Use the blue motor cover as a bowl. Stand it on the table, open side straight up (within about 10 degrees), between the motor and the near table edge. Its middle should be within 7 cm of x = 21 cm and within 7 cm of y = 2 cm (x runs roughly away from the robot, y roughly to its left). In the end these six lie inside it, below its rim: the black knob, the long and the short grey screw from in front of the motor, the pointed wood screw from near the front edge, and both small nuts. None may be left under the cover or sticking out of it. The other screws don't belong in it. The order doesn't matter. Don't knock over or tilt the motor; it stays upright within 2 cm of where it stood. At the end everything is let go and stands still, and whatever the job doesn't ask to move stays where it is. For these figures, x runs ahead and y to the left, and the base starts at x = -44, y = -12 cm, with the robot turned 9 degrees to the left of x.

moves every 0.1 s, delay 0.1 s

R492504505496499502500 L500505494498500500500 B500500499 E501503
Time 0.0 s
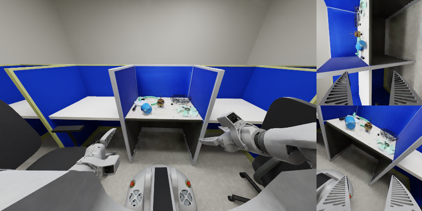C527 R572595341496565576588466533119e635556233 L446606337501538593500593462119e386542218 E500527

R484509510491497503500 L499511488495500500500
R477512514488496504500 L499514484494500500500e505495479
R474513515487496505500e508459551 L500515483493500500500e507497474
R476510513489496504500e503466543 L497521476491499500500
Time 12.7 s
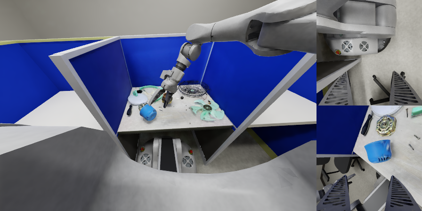C542 R492593355451583474571556543119e576509321 L436657267501599516493516402119e405537184 E504542

B523505496
B522505496
B522505496
B522505496
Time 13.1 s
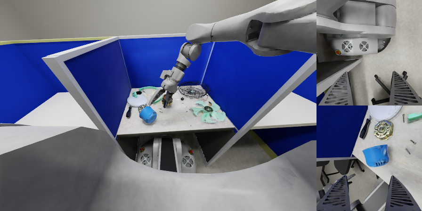C541 R495596357451583474571556543119e579513323 L439661269501599516493516401119e409541186 E504542

B522505496
B522505497
B522505497
B522505496
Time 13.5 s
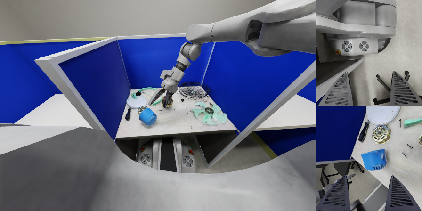C542 R493594361451583473570556544119e579511328 L439658272501599516495516401119e410539188 E504542

B522505496
B522505496
B522505496
B523505496
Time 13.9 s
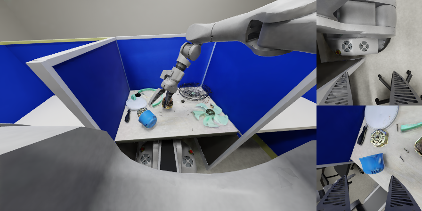C541 R494595360451583473570556544119e579512327 L439660271501599516495516401119e410540187 E504542

B523505496
B523505497
B518504498
B512503498
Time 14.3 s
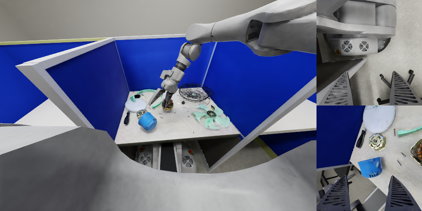C541 R495596355451583473570556544119e580513321 L440661266501599516494516401119e411541182 E504542

B508502499
hold
hold
hold
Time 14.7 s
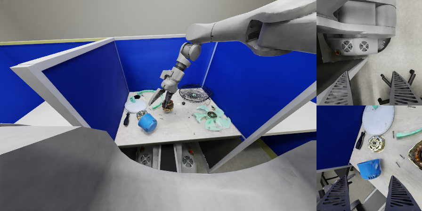C541 R495596356450583474571556543119e579513322 L439660268502599516493516402119e409541185 E504542

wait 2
R497505499500498500500
R495509498500495500500
R491515493499492500500
R488518491498490500500
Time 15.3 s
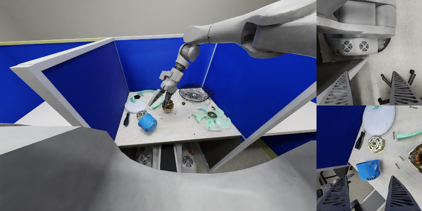C541 R494600356453583471568555548119e573516322 L439660268502599516493516402119e409541185 E504542

R485520490498489500500
R483520489499489501500e468506500
R485521492500490500500e470505499
R486516497501490500500
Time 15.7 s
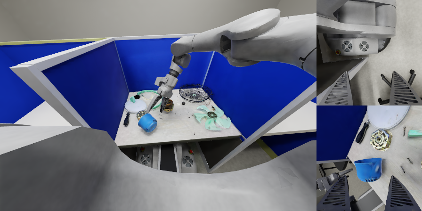C541 R490608353457582463561557555119e563520323 L439660268502599516493516402119e409541185 E504542

R488513496500492500500
R491512495500494500500
R495507497500497500500
R498503498
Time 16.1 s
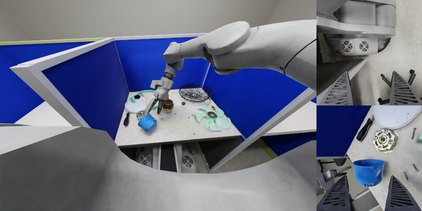C541 R486611352460582460556557560119e555523322 L439660268502599516493516402119e409541185 E504542

R500502499
R501502500
hold
R501502500
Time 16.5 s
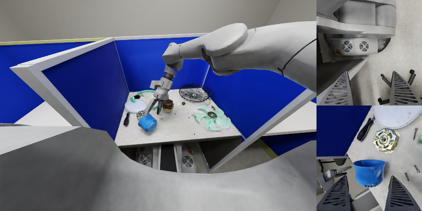C541 R486611352460582460556557560119e554524322 L439660268502599516493516402119e409541185 E504542

hold
hold
hold
hold
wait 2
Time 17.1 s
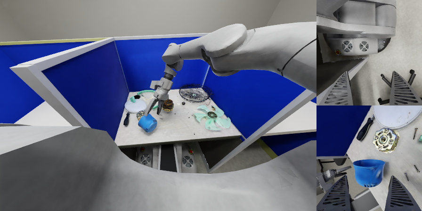C541 R487612352460582460556557560119e554525322 L439660268502599516493516402119e409541185 E504542

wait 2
R497505497
R495510495500499500500
R488515489
R485520488500499501500
R485521485
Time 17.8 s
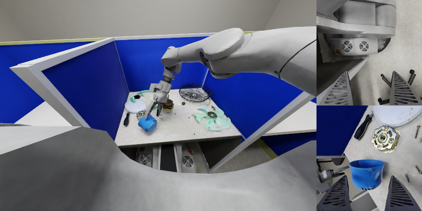C541 R484618350461583461556555562119e553527321 L439660268502599516493516402119e409541185 E504542

R486520486
R490514489
R491509492
R496504497
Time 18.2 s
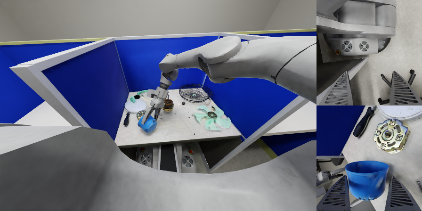C541 R480624346461583460555556561119e553530321 L439660268502599516493516402119e409541185 E504542

R498501499
R498499500
R498499500
R498499500
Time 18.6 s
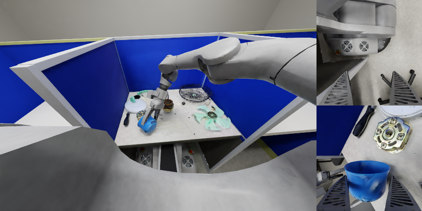C541 R480625346461583460556556561119e553531321 L439660268502599516493516402119e409541185 E504542

R498499499
R498499499
R498499500
hold
hold
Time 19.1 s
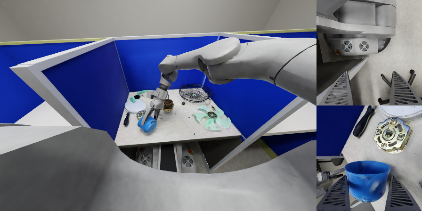C541 R480625346460583460555556561119e553531321 L439660268502599516493516402119e409541185 E504542

hold
hold
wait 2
R500500500500500500495
R500500500500500500495
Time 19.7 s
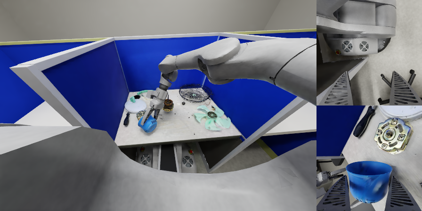C541 R480625345460583460555556561116e552531321 L439660268502599516493516402119e409541185 E504542

R500500500500500500492
R500500500500500500492
R500500500500500500495
R501500500500500500495
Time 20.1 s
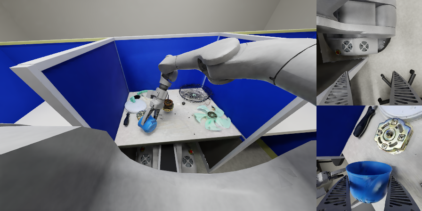C541 R480625346460582460555556561114e552531321 L439660268502599516493516402119e409541185 E504542

R501500499500500500506
hold
hold
hold
